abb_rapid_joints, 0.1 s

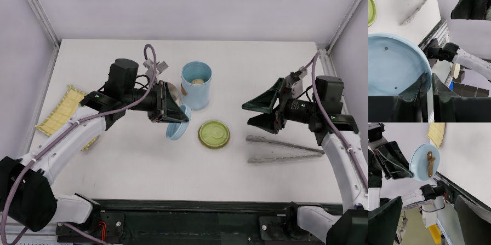R joints -2 64 52 -27 -59 49, 253 -153 262, 43 84 -32, -4 -34 -94, 71. L joints -26 77 62 -19 46 -45, 246 28 256, 21 -89 -40, -23 -44 87, 4. Camera -175 13 945, 50 2 -87, 2 -100 0
T_ROB_R: MoveAbsJ [-1.6,64.0,51.7,-26.8,-58.7,48.9], vmax, fine, tool0;
T_ROB_R: g_MoveTo 70.9;
T_ROB_L: MoveAbsJ [-26.5,77.0,61.8,-19.0,46.0,-45.5], vmax, fine, tool0;
T_ROB_L: g_MoveTo 3.6;

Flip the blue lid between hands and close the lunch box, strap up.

T_ROB_R: MoveAbsJ [4.1,69.0,45.7,5.9,-59.2,72.4], vmax, fine, tool0;
T_ROB_L: MoveAbsJ [-24.2,78.2,65.7,-12.4,49.0,-58.0], vmax, fine, tool0;
T_ROB_L: g_MoveTo 0.0;
